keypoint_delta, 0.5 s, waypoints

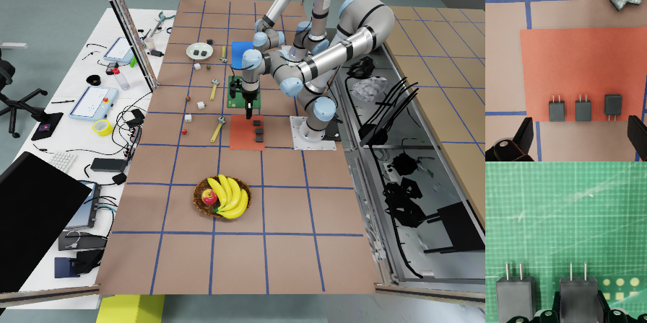R 122 993 1168, 0 100 0, 1 0 100, 35. L 54 818 739, 0 100 0, 1 0 100, 89. Camera 1019, 3 88 48, 100 -3 0

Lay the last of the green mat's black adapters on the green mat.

R502507499500500487500500514 L500500500499500495501499504
